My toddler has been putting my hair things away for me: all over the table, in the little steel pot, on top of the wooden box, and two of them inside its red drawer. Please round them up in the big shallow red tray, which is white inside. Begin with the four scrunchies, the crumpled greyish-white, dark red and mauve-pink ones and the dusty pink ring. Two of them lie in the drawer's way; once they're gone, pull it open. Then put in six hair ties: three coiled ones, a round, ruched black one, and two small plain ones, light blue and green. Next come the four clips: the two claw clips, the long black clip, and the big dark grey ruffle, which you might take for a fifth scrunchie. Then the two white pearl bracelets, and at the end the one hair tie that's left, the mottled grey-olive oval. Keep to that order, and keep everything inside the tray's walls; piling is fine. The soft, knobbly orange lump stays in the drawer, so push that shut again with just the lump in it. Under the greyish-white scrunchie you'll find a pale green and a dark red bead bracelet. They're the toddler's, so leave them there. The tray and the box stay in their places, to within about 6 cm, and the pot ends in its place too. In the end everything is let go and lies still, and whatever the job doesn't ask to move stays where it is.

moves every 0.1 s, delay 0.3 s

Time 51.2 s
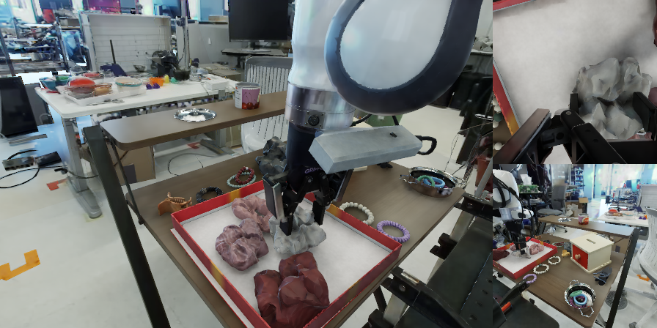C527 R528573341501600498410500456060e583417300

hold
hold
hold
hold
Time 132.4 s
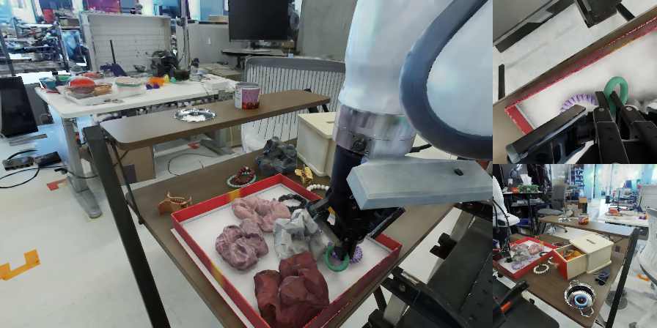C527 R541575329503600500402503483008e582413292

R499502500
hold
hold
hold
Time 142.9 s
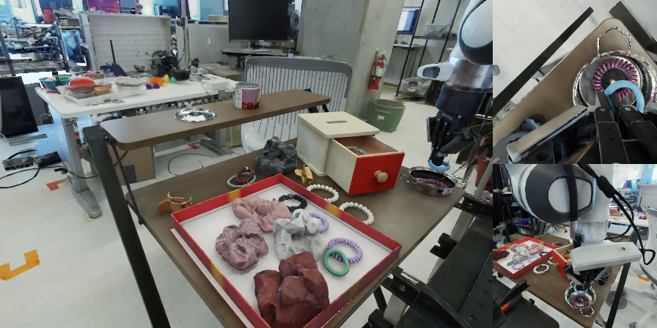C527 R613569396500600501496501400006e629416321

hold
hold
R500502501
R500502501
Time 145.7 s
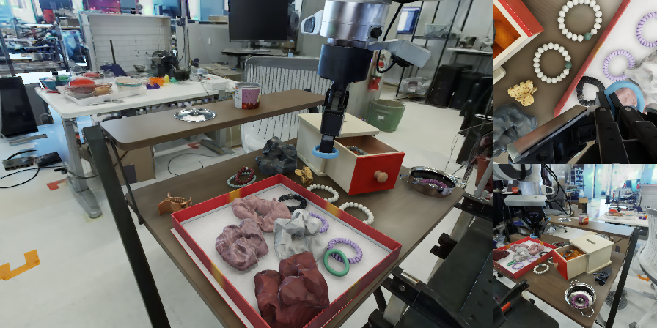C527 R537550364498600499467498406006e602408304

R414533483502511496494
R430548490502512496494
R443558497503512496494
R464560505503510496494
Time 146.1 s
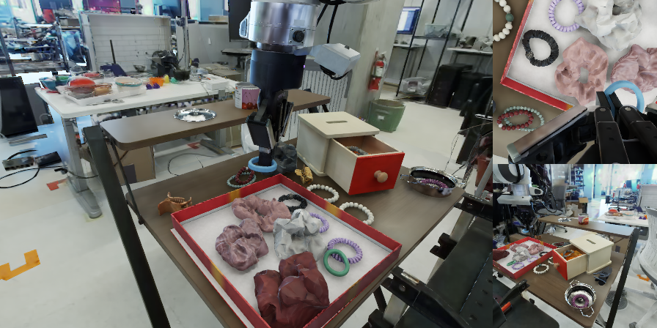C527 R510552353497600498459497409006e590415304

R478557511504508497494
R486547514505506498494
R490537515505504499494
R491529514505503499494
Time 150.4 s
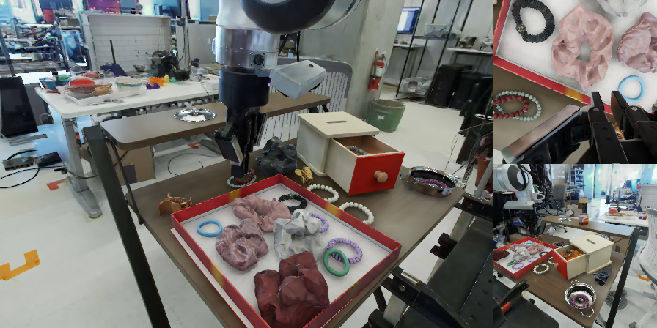C527 R507558360499600501459501409016e586421307

R593490522500486501505
R590489524500486502505
R589488525500486502500
R588488526500486502500
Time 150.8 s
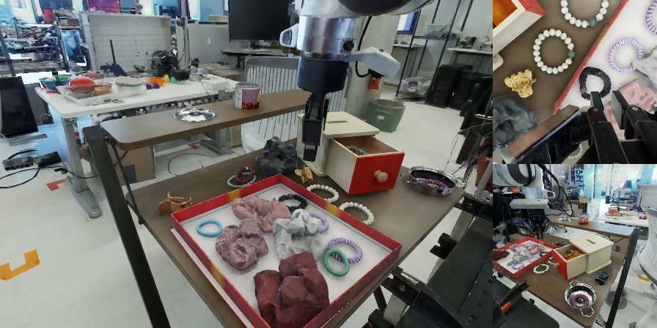C527 R538554369502600500471501404019e600411308

R587488526500487502500
R586489527500487503500
R585490528500488503500
R585496529500488503500
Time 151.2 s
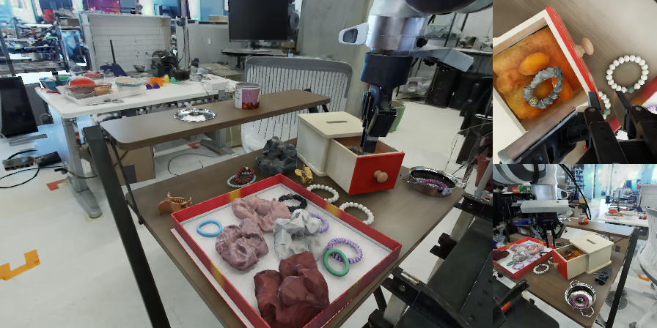C527 R567553378503600500484501401022e613407308

R584502530500487502500
R572519527500486502505
R559535525500485502505
R533547519500488502500
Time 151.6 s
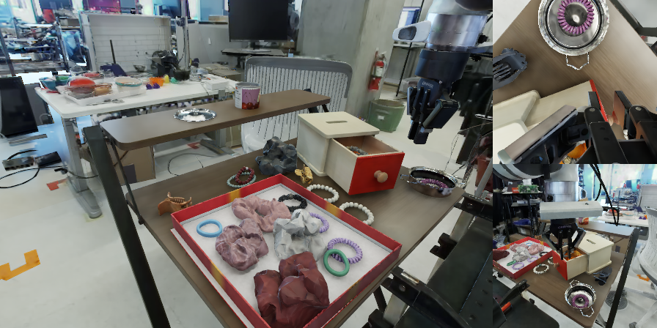C527 R595551387502600500496500400022e623405308

R514555516500490502500
R501543515500493502500
R497527515500495501500
R498513516501497500500
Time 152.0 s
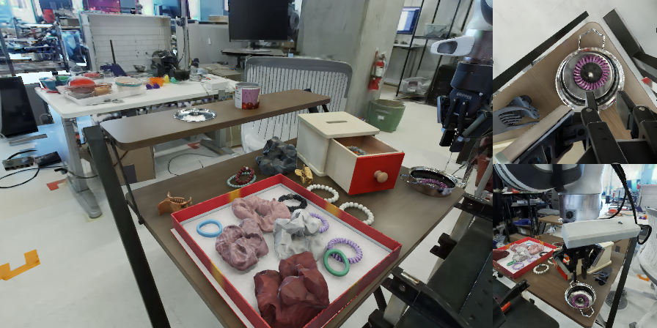C527 R614558390501600500508500400027e630408312

R500504516
R500501514
R500502513
R500503510
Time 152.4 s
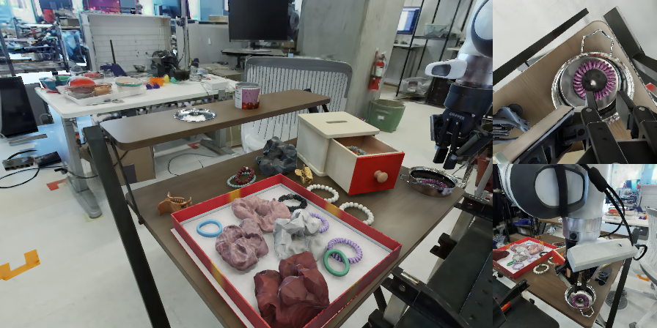C527 R614567391500600499511499401027e631413319

R500504506
R500504503
R500503501
hold
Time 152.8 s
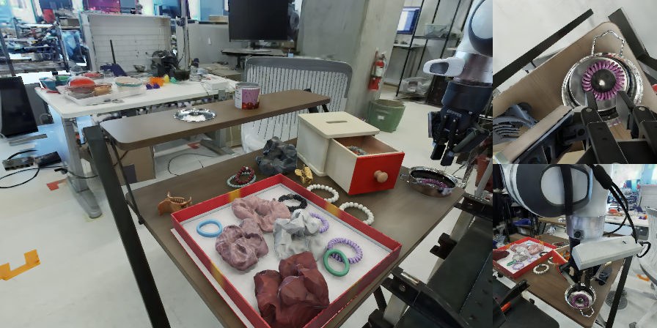C527 R614566394500600500512500401027e631414319

hold
R501498499
R500498499
R500498499
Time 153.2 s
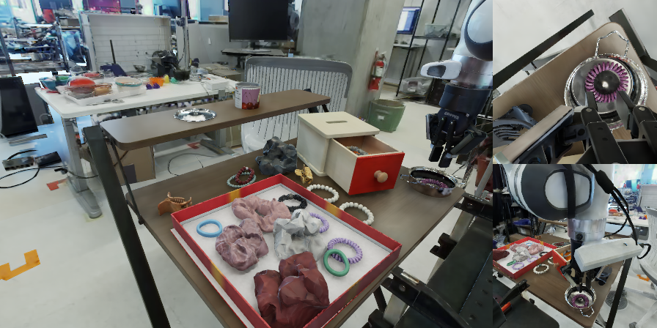C527 R614568394500600500513500401027e630415320

R500498499
R500498499
R500498499
R500498499
R499499499500494500500
R498499500500488500500
R497500500500480500500
R495501501500474501500
R495502501500469501500
R495504502499466502500
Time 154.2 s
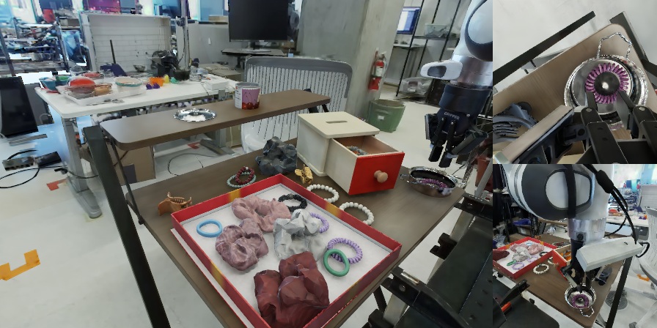C527 R614568394501600500520500402027e630415320

R496509502499471502500
R496514502498477502500
R496522502498486501500
R496528502498493501500
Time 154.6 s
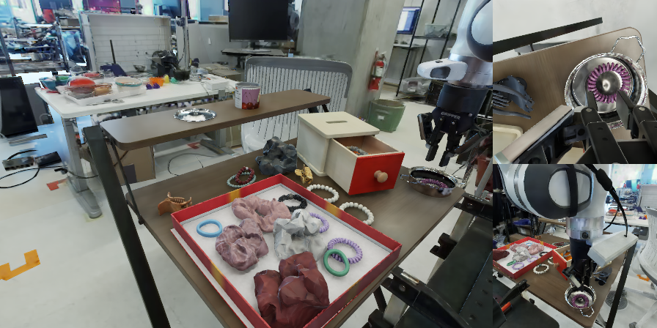C527 R612567395501600502549501413027e631415320

R496528503499497502500
R497526504
R498525504
R500524505
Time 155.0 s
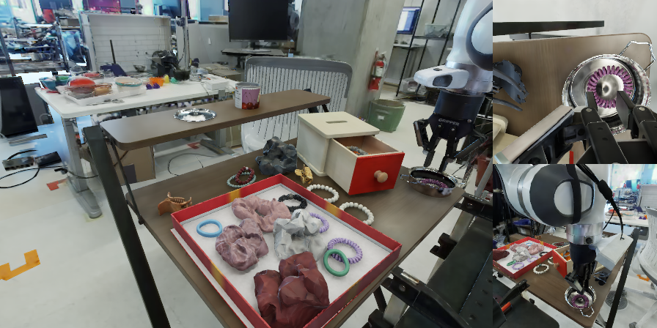C527 R612572394501600500562500421027e633418323

R500520505
R499517505
R499512504
R498508504
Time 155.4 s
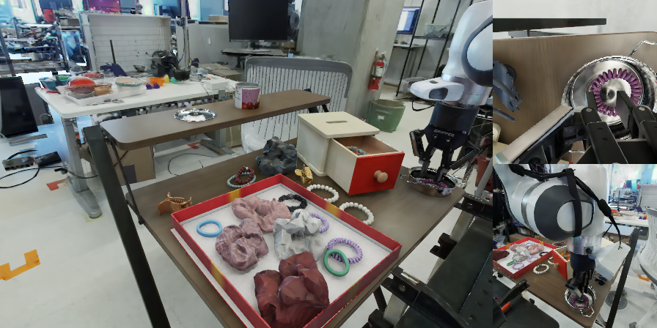C527 R612577394500600500562500422027e633422326

R498506503
R499505503
R499505503
R499505503
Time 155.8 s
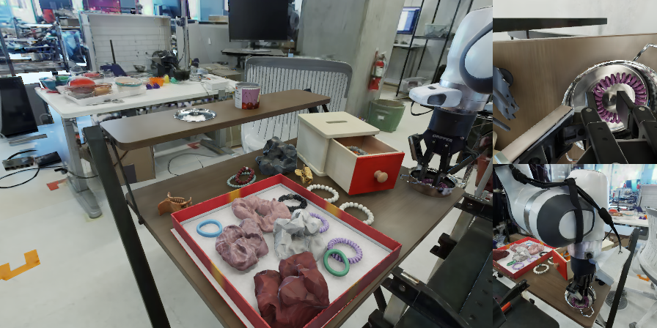C527 R612580394500600500562500422027e634424327

R499505503
R499504502
R499503501
hold
hold
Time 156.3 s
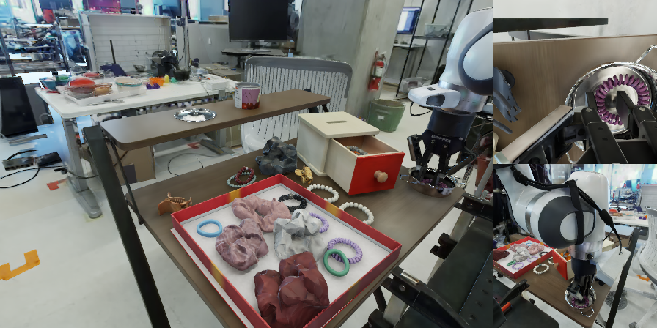C527 R612581395499600500562501422027e634425328

hold
hold
hold
hold
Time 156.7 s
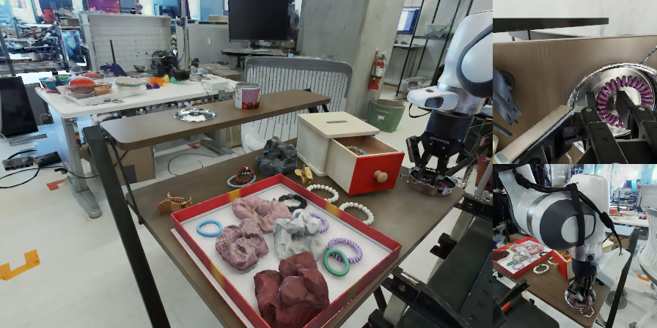C527 R611581395499600500562501422027e633425328

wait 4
R500498499500500499473
R500498499500500499473
R500498499500501500475
R500498500500501500486
R501498500500501500486
R501498500500500500486
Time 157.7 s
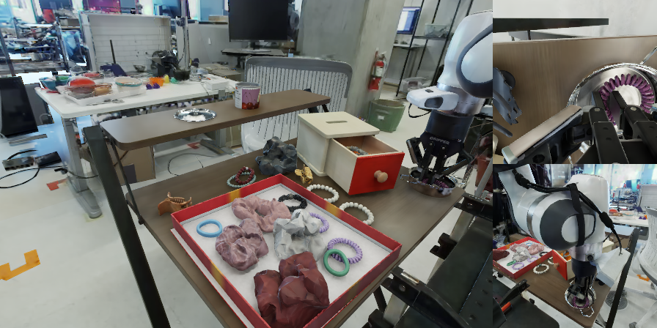C527 R611581395500600500563500422014e633425328

R501498500
hold
hold
hold
R499495499
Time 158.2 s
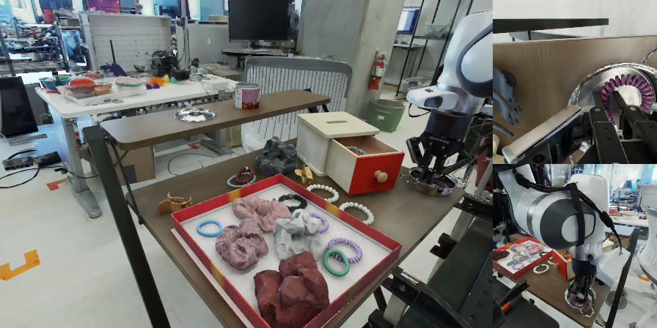C527 R611581396500600501562501422014e633425328

R497489499
R497482499
R496476498
R496468495
R497462492
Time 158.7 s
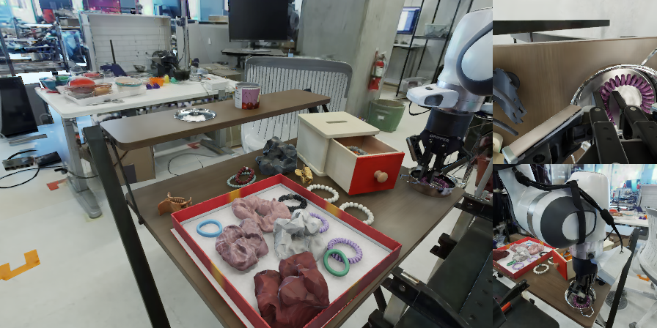C527 R611580397500600501562501422014e633424328

R498470491497501501490
R499480489497501501490
R499491489497501502490
R497498489497501502490
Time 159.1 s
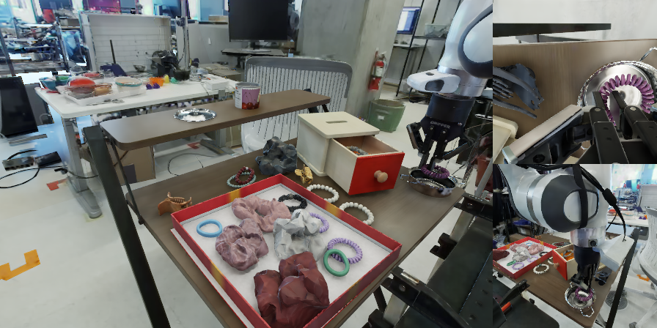C527 R611572398501600503563501422014e633420325

R497501490497501502490
R496501491497501502490
R497500494498501502490
R498499497
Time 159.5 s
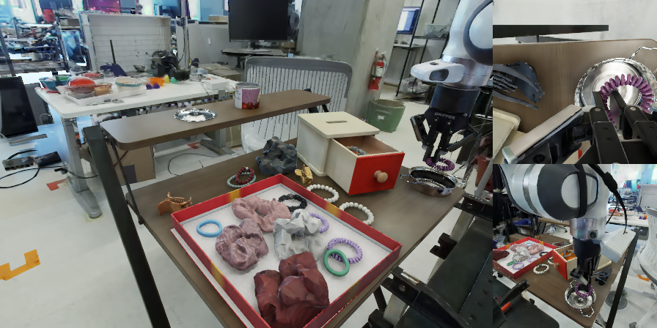C527 R611568398502600502563501422014e633417322

R500499499
hold
hold
hold
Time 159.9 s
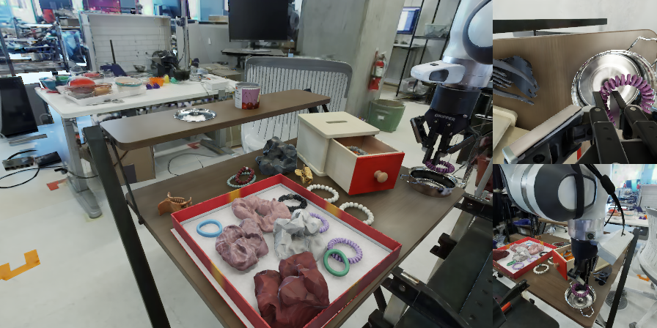C527 R610569396500600500561500421014e634417322

hold
hold
R499486499500502500490
R498473499500504500490
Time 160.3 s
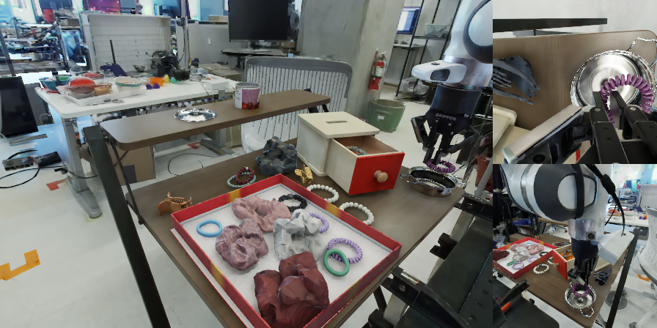C527 R610568396500600500562500421014e634417322

R490456494500507500490
R483443489500510499490
R463445476500513499490
R447451465500516499490
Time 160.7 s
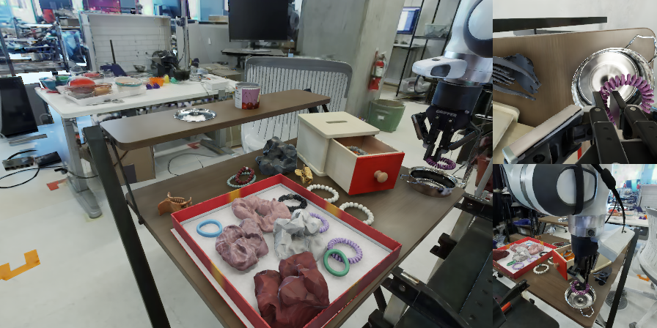C527 R610565396499600500560500420014e633415320

R433471456500517499490
R426488452501516498490
R423502451501516498490
R423510454501515499490
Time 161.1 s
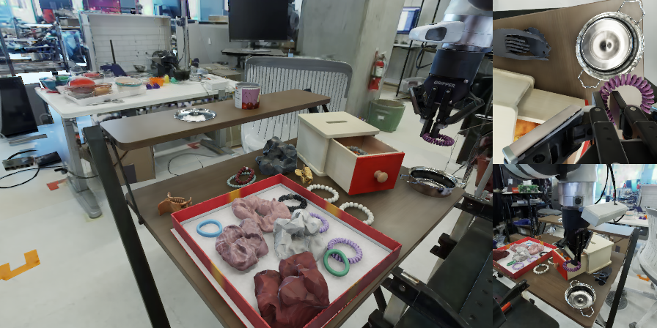C527 R598550390498600499552500414014e629406310

R423515458502515500490
R423518462503514500490
R425525465503514500490
R426533468503514500490
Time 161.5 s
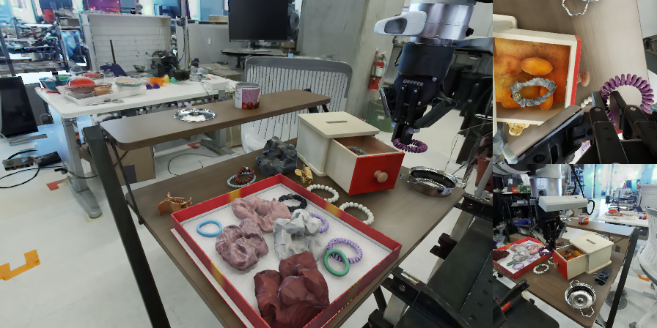C527 R575549374500600497540498408014e620403304

R438544477503514500490
R448552486503514500490
R464554499503513500490
R475553507503511500490
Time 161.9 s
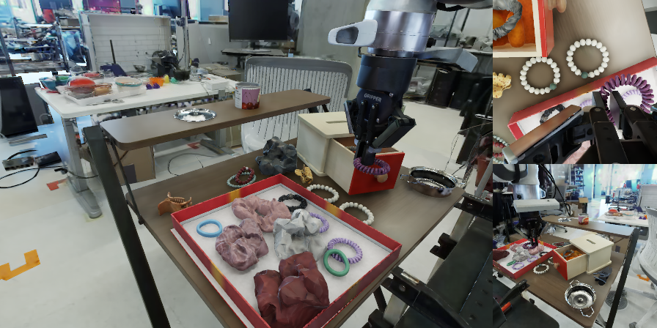C527 R553553359500600497529497404014e611405304

R484547513503508500490
R489541515504505500490
R490535515504503500490
R490531513504502500490
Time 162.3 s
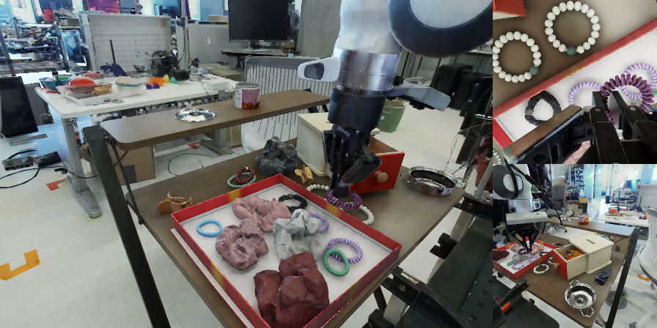C527 R544565353500600497518497402014e603411309

R490524512504502501490
R490518511504501501490
R491513511503501501490
R492510511503501500490
